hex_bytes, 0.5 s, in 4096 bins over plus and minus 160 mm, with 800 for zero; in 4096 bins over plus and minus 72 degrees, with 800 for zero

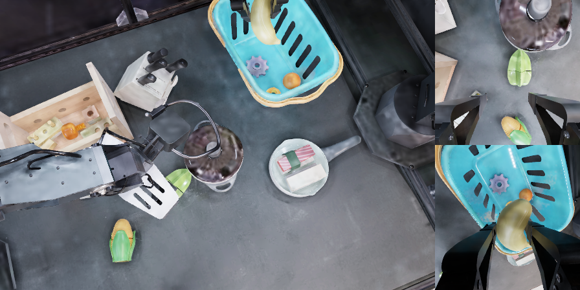R 76 496 371, 19 98 9, 98 -19 3, 30. L -117 605 102, 10 99 12, 76 0 -65, 60. Camera 704, 1 96 27, 100 -1 0

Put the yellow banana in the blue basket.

8A7861DC47EA81B7F0FFF81380F7EC8018088130E4
